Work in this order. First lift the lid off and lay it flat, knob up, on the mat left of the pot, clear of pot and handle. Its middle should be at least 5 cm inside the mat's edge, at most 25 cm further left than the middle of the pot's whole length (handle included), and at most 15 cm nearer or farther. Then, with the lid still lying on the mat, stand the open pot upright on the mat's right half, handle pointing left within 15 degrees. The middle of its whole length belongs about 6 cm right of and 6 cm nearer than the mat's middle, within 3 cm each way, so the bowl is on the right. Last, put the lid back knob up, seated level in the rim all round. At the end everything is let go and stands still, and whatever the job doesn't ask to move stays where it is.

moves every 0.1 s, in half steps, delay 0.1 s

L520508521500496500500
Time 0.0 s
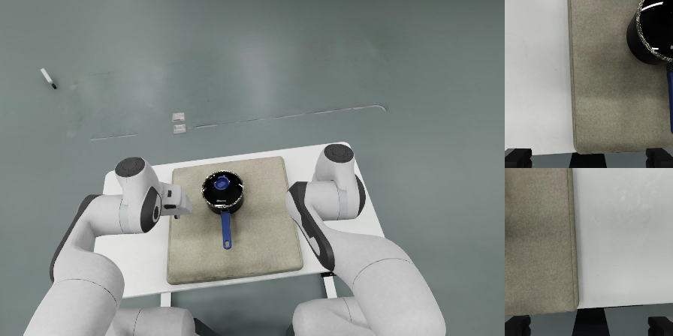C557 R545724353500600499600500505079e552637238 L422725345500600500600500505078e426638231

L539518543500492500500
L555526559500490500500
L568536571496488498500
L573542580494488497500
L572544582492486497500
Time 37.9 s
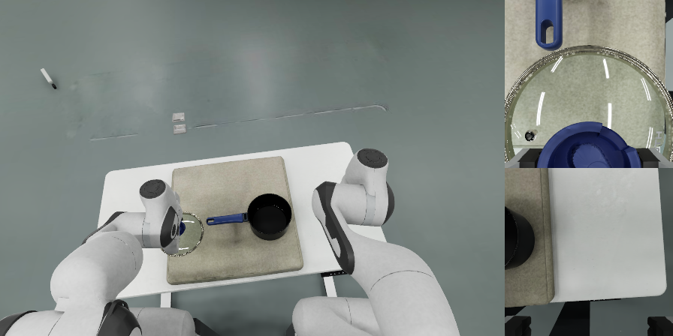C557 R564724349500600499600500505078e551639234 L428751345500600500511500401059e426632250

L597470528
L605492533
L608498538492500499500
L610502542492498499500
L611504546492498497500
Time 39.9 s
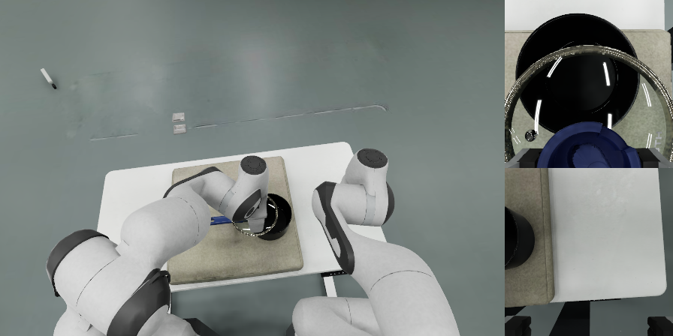C557 R564724349500600499600500505078e551639234 L494744360498600502510502401059e436632275

L559506526494500499500
L554506523494500501500
L548506520494502501500
L544506520492502499500
L542506519492500499500
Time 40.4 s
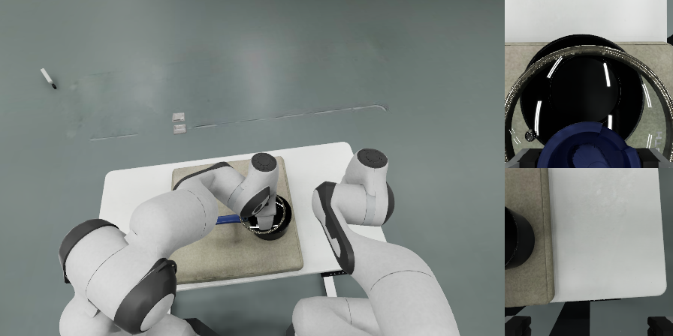C557 R564724349500600499600500505078e551639234 L501744362497600502510502401059e438634280

L542506519494500499500
L540506517494500499500
L536506515494500499500
L531506514494502499500
L525506513494502501500
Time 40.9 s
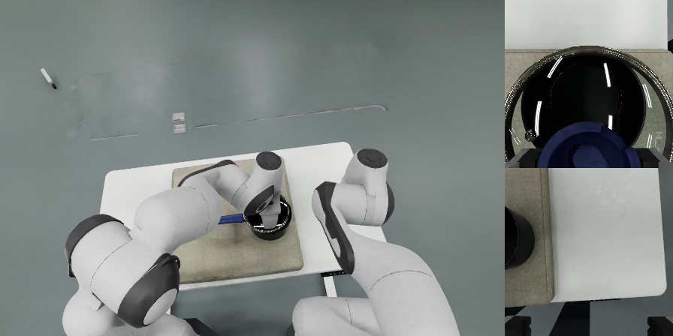C557 R564724349500600499600500505078e551639234 L503744363498600502510502401059e439634282

L523504513494502501500
L523504513494500499500
L523504513494500499500
L521504513
L515504512
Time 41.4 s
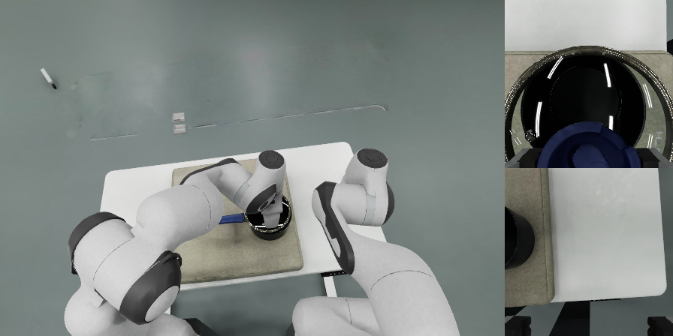C557 R564724349500600499600500505078e551639234 L505744363497600500510501400059e439635284

L507504509
L500500504
L496498501
L492496499
L494496497
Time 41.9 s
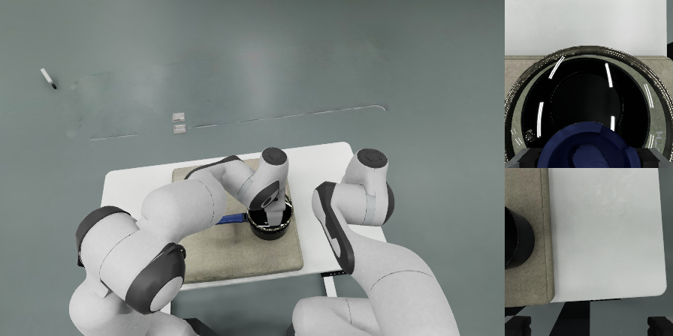C557 R564724349500600499600500505078e551639234 L507745365498600498510498401059e440636287

L494496497
L495496495
L497496496
L497496496
L495496495
L495496495
L495496495
L495498495
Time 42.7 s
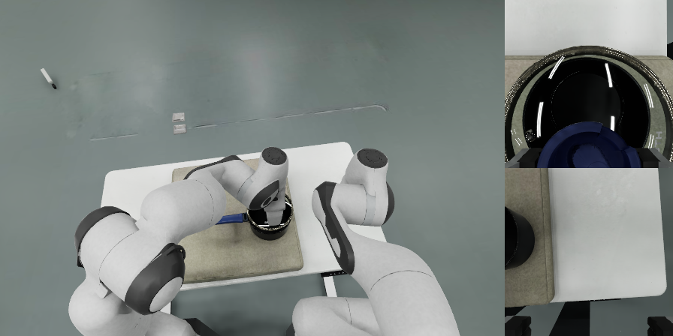C557 R564724349500600499600500505078e551639234 L507745365498600499510499401059e440636287

L495500495
L496502498
hold
hold
hold
